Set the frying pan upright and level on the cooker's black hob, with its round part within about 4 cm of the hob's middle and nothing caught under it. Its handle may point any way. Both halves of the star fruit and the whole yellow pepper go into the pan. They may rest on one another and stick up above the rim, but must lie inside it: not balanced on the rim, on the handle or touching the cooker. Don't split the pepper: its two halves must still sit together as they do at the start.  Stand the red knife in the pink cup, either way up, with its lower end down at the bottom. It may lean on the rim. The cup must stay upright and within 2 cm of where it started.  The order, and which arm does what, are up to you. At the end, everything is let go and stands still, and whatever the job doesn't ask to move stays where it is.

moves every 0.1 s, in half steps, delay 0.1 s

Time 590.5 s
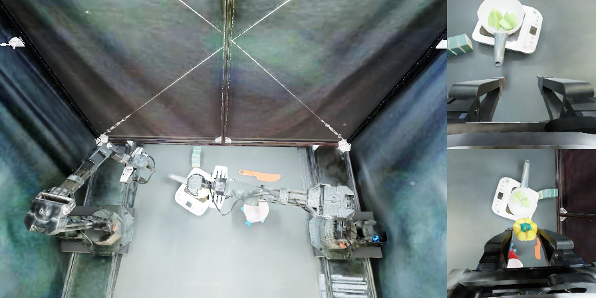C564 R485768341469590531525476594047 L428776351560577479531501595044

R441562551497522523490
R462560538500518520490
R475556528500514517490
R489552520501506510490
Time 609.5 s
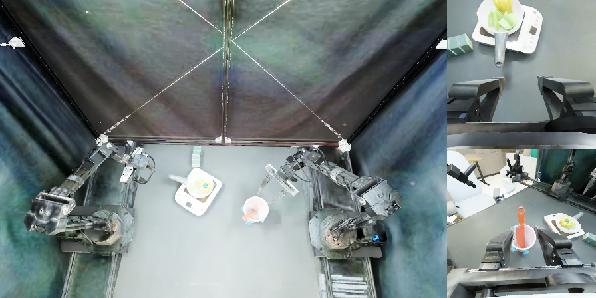C564 R539759324431534436432497573044 L428776351560577479531501595044

R500502494493500501500
R499502496493500501500
R499502496494500500500
R499502496494500500500
R499502496494500500500
R499502493493498501500
R499502496493500501500
R499504496493500501500
R499504496494500500500
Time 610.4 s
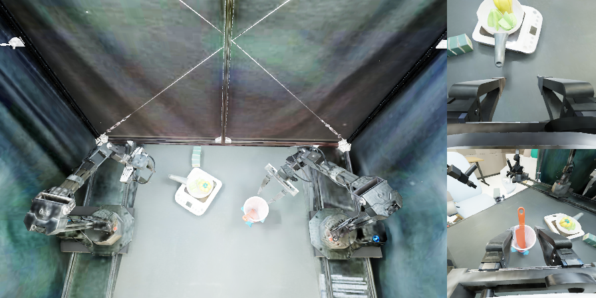C564 R539759324431533436432497573044 L428776351560577479531501595044

R500506494494500500500
R499504496
R499504496494500500500
R499504496
R499504496
R499504496
R499504496
R500504494
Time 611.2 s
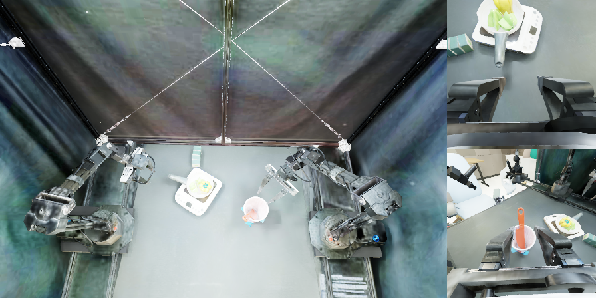C564 R538759324430533436432497573044 L428776351560577479531501595044

done
